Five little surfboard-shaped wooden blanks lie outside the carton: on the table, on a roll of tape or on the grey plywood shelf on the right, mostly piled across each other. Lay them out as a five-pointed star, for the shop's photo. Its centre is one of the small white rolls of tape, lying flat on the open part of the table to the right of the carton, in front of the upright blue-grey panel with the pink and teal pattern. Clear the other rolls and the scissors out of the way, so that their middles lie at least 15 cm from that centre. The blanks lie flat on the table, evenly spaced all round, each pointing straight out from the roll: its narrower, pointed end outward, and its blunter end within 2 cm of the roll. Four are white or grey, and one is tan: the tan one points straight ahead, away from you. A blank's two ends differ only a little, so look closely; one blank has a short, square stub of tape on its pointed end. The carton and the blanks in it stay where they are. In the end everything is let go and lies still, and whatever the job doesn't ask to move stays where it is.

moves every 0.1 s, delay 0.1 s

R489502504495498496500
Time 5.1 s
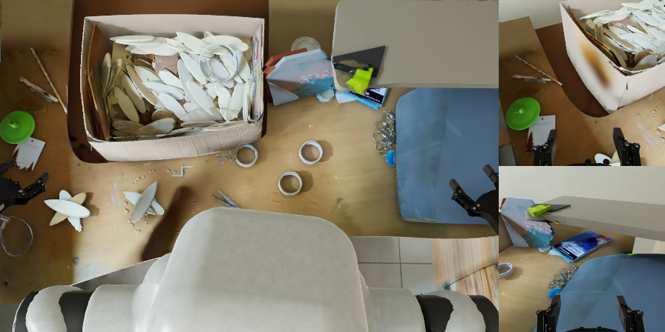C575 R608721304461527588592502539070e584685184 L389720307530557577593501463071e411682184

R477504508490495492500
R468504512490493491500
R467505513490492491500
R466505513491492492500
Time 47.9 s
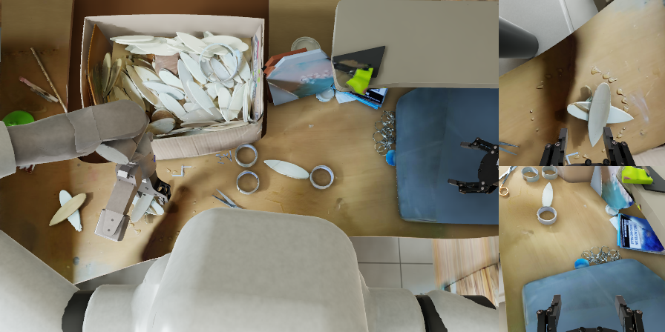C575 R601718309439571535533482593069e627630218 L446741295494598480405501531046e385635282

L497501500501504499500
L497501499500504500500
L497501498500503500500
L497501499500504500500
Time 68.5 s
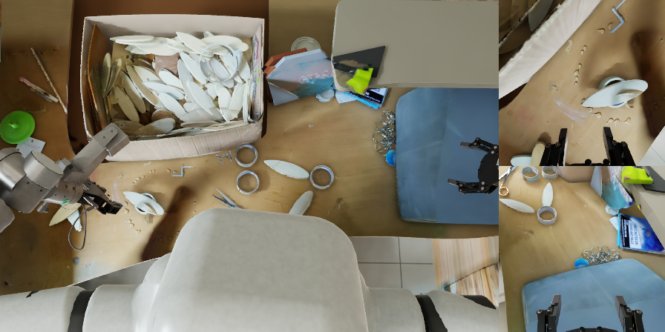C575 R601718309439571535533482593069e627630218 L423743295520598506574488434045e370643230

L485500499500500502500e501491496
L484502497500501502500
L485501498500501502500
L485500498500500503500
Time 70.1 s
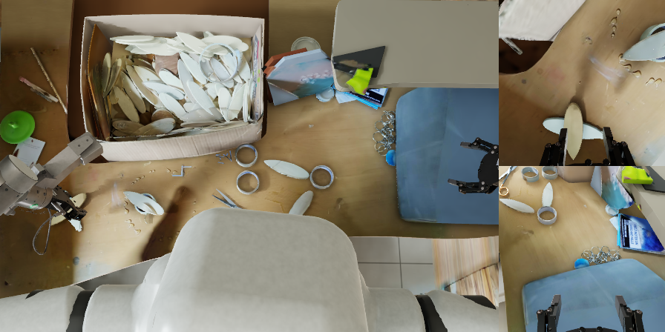C575 R601718309439571535533482593069e627630218 L404745292507600503572497430046e371638226

L493501500
L495501501500501501500
L496501501500501501500
L496501500500500502500
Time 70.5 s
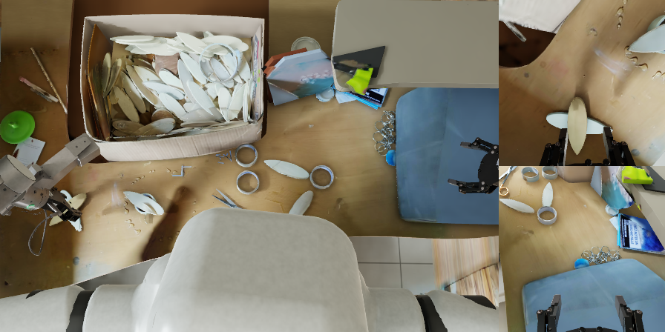C575 R601718309439571535533482593069e627630218 L402745291505600502571498430046e371637226

L496501501
L497501500500501501500
L497502500
L497502500499501501500
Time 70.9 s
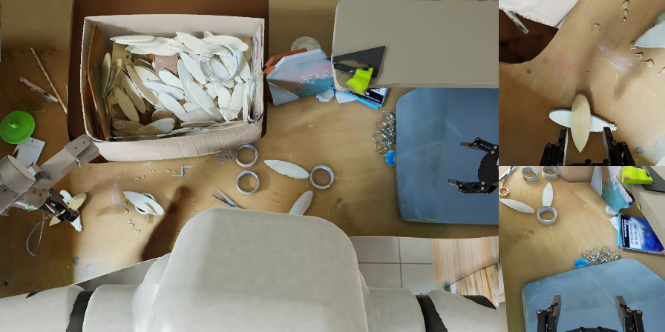C575 R601718309439571535533482593069e627630218 L400746291503600502571499430046e371637227

L496502500
L496502501500500502500
L496501501e500496505
L498502500499501501500e500496505
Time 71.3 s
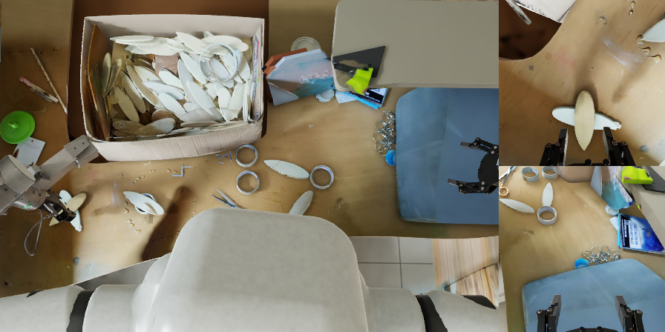C575 R601718309439571535533482593069e627630218 L398747291501600501571500429046e371637227

L497501500
hold
hold
hold
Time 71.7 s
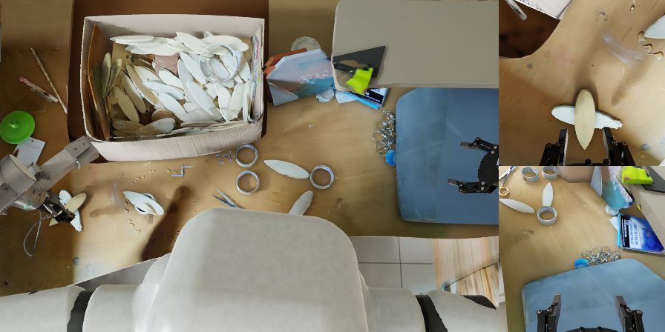C575 R601718309439571535533482593069e627630218 L397747291500600500570500429046e371637229

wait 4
L500502500
L500504500500501500500
L501505499
L501506498500502500500
L501506499
L500505498
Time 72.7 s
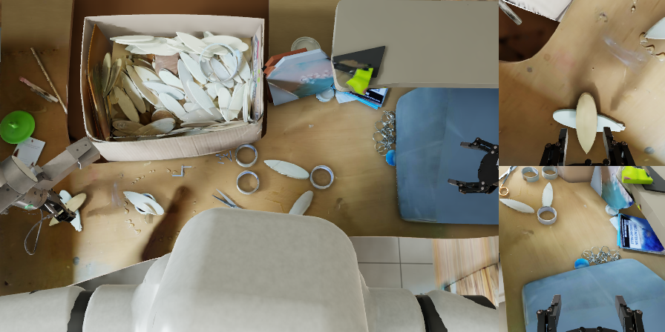C575 R601718309439571535533482593069e627630218 L397749291500600501568501427046e371637229

L500505499
L501505499
L501505498
L501505498
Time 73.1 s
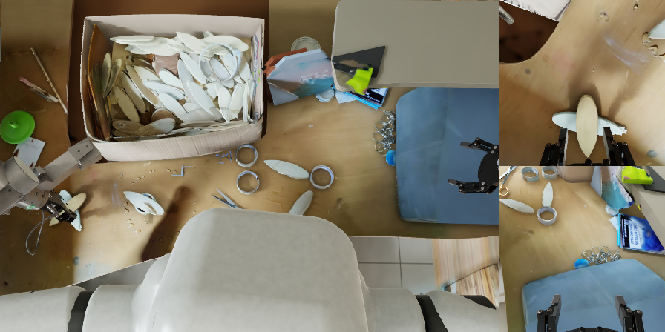C575 R601718309439571535533482593069e627630218 L397750291500600501568501427046e371638230

L500506498
L501506499
L501505499
L501504499
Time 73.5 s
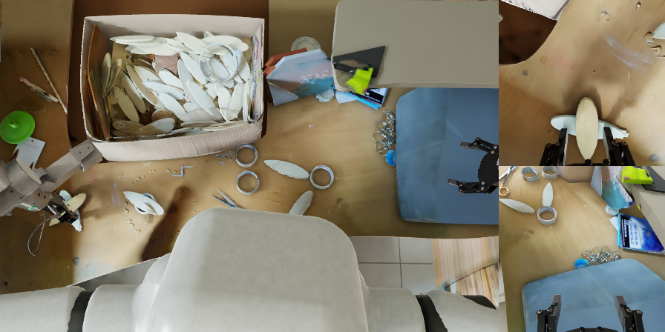C575 R601718309439571535533482593069e627630218 L397752291500600501568501427046e370638231

L500503498
L500500500
hold
hold
hold
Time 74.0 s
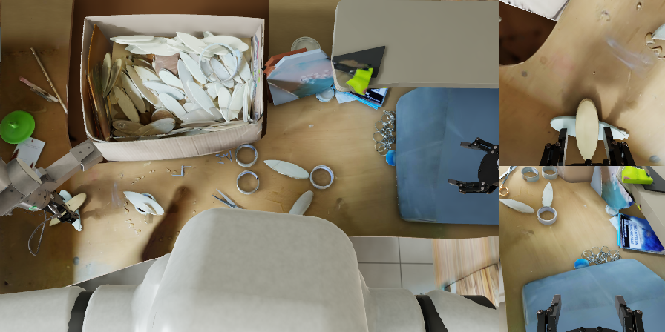C575 R601718309439571535533482593069e627630218 L397753291500600501568500427046e370639232

L500501500500500500460
L500501500500500500460
L499501500500500500467
L500501499500500500472
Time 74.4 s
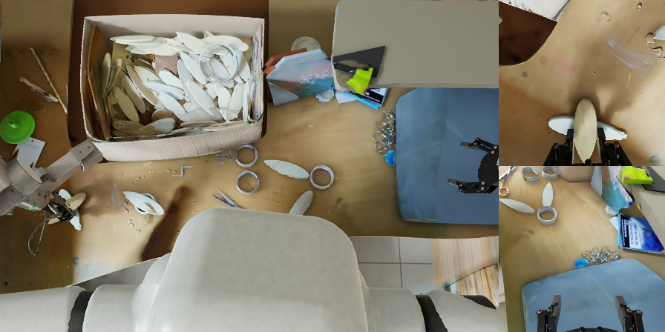C575 R601718309439571535533482593069e627630218 L397753292500600500568500427028e370638231

L500501499500500500472
L500501499500500500472
L503487500500501499490
L506474500
L518465505501505496490
L529464507501509493490
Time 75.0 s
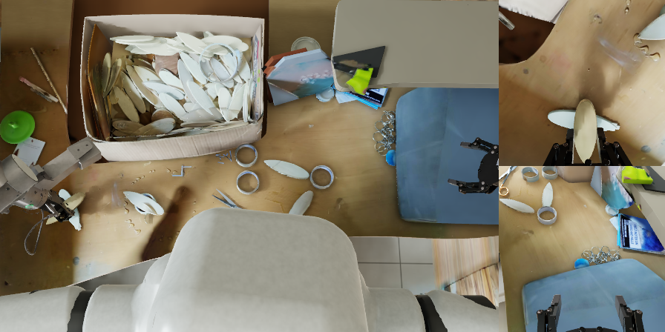C575 R601718309439571535533482593069e627630218 L400746291502600499567498426028e371637229

L537467509502510492490
L540470509502511492490
L538473508502511493490
L535474509502511494490e499501510
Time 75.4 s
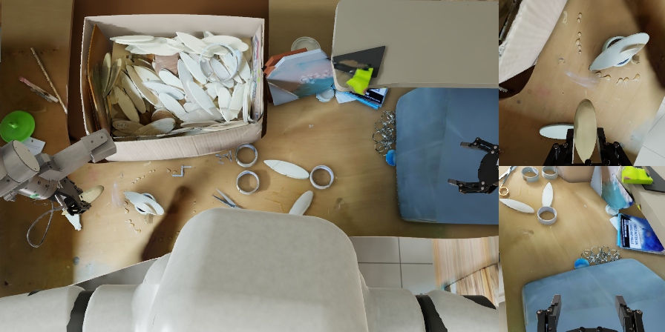C575 R601718309439571535533482593069e627630218 L414734293513599499555492417028e371636228

L535475508501511495490e498503513
L536477507501511495490
L528487505502508496490
L519495504502505498490
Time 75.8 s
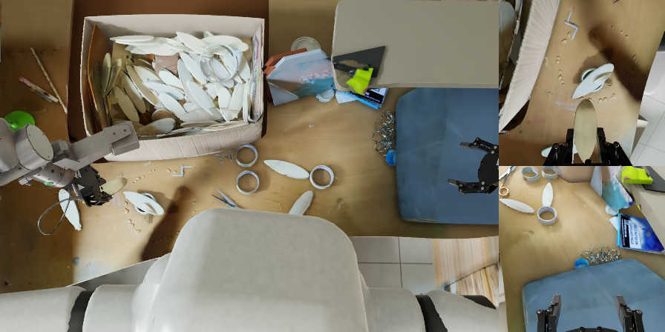C575 R601718309439571535533482593069e627630218 L428725296520598498542489410028e370638233

L516499503501504499490
L516499503500505498490
L515499502500505498490
L514500503501504499490
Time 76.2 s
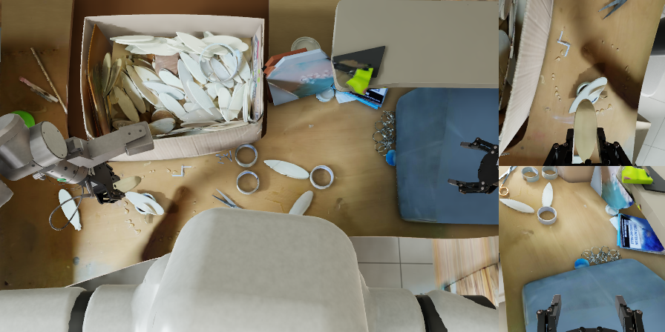C575 R601718309439571535533482593069e627630218 L434724297522597497535489407028e370642238

L514501503501504499490
L516502502501504498490
L515502502501504498490
L515503501500504499490
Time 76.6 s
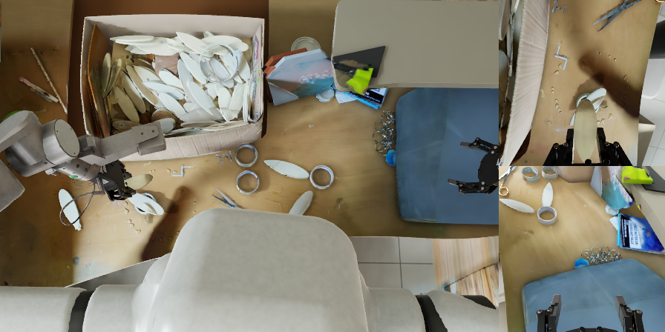C575 R601718309439571535533482593069e627630218 L440724299524597497530490405028e370646242

L515503501500504499490
L515503501500504498490
L513504501501504499490
L514504501501504499490
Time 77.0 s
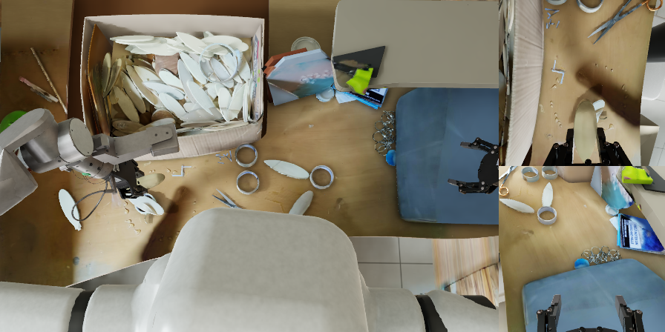C575 R601718309439571535533482593069e627630218 L446726300525597497525490404028e371650247

L515503501500504499490
L515503501500504499490
L514503502501504499490
L514503502501504499490
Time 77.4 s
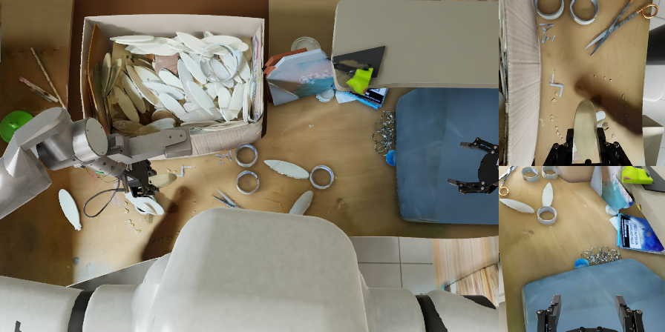C575 R601718309439571535533482593069e627630218 L451727301526596497519491402028e372654252

L514503502501504499490
L515503502501505499490
L514503501500504499490
L514503501500504499490
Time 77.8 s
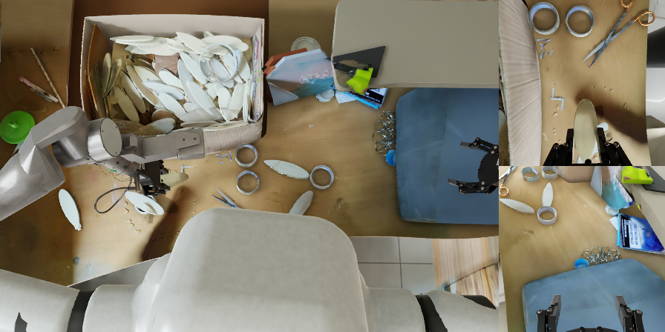C575 R601718309439571535533482593069e627630218 L457728302527596496513493401028e374657257

L514504502501504499490
L515504502501504499490
L514503502501504499490
L514503502501504499490
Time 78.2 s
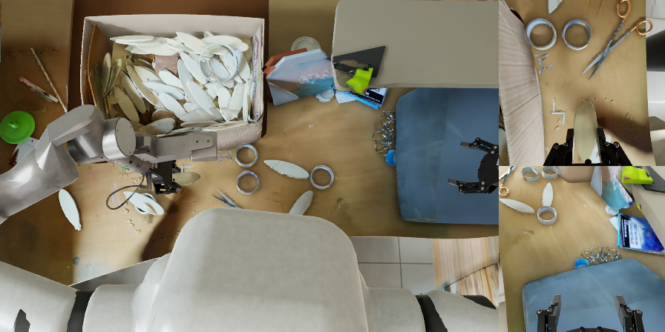C575 R601718309439571535533482593069e627630218 L463729303528596496507494400028e376661262

L514503502501505499490
L514503502501505499490
L514503502501504499490
L514504502501504500490
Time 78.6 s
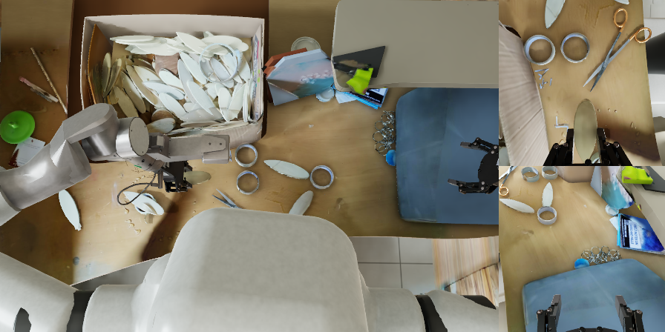C575 R601718309439571535533482593069e627630218 L468731304529595496501495400028e378663267

L514504502502505500490e507500515
L514503501501505499490e507498514
L513503502501505499490
L513504503502505500490
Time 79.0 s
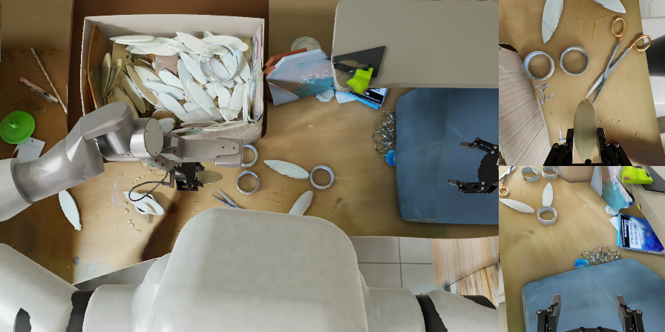C575 R601718309439571535533482593069e627630218 L474732305530595496494497400028e381664272

L514504503502505500490
L514503502501505499490
L514503502501504499490
L513504502502504500490
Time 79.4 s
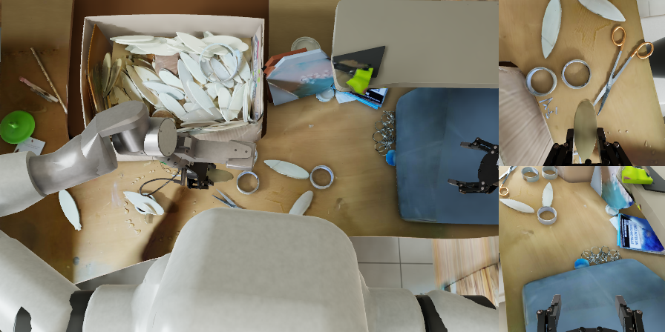C575 R601718309439571535533482593069e627630218 L480733306531595496488500401028e385666277

L514504502502505500490
L514504503502506500490
L514504503501506500490
L513504502501505499490
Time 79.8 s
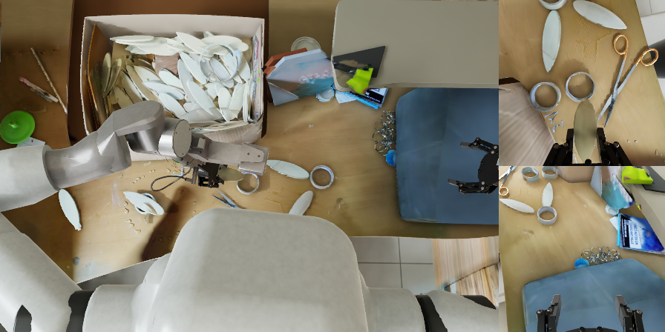C575 R601718309439571535533482593069e627630218 L485735307530595496480503402028e389668282

L513503503502505499490
L514504503502506500490e510497513
L514504503502506500490e511496514
L513504504502506500490
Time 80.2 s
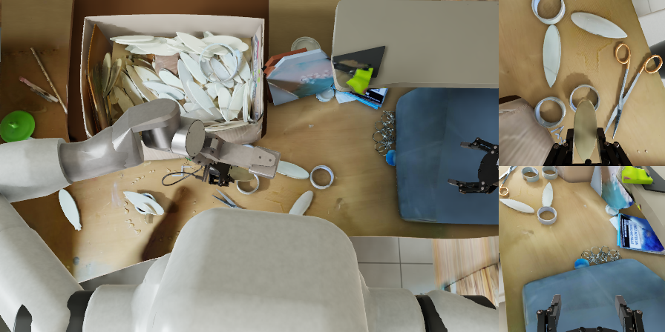C575 R601718309439571535533482593069e627630218 L491736308531595496473505404028e393668286

L513504503502506500490
L513503503502506500490
L513503502502506500490
L513504503503506500490
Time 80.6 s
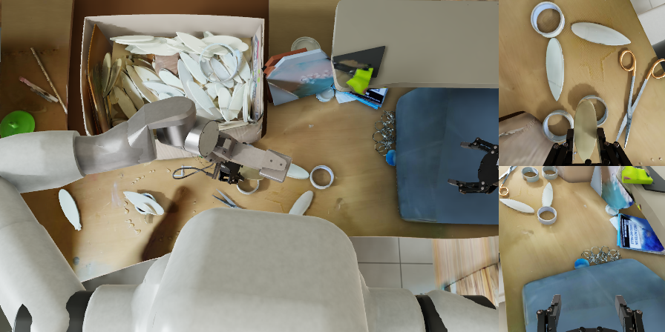C575 R601718309439571535533482593069e627630218 L496738310531595497465508407028e398668290

L513504503502506500490
L513503503502507500490
L513503504502507500490
L513504504502507501490
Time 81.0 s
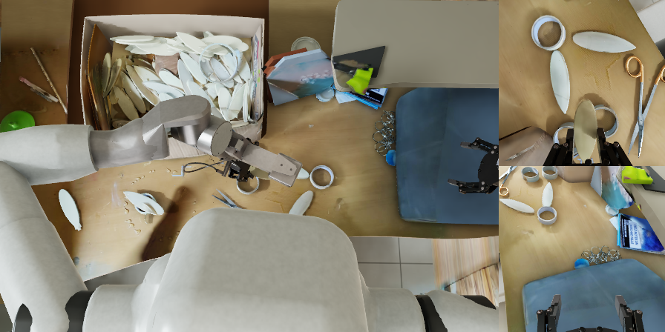C575 R601718309439571535533482593069e627630218 L502739311531595497456511411028e402668294

L513504504503507501490
L513503504503507500490
L512503504502507500490
L512503505502508501490
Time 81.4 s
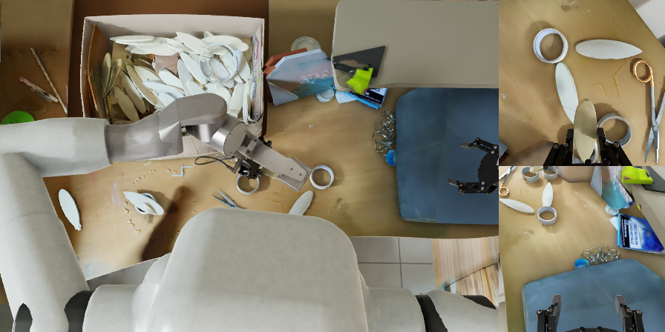C575 R601718309439571535533482593069e627630218 L507740313531595497447515416028e408668298

L513503505503508501490
L513503505503508500490
L513503504503508500490
L512503505503508501490e515490510
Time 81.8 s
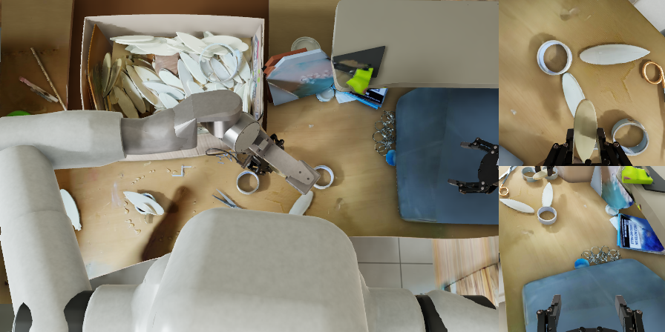C575 R601718309439571535533482593069e627630218 L513741315530595498438518424028e413667301

L511502504502508501490e514489510
L511502507503508501490
L512502507503509501490
L511502505503508501490
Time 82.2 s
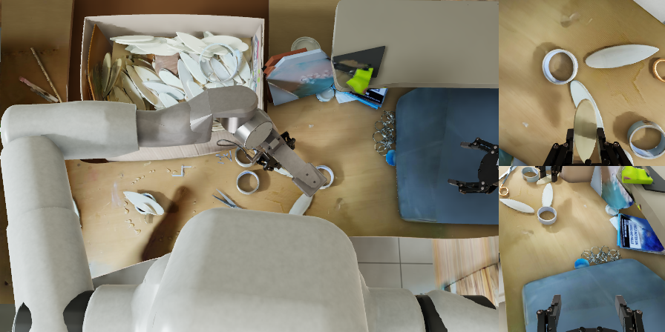C575 R601718309439571535533482593069e627630218 L518742317529596498429520433028e419664304

L511502506503508501490
L511502505503509501490
L512502507503510501490
L512502507503510501490e518488507
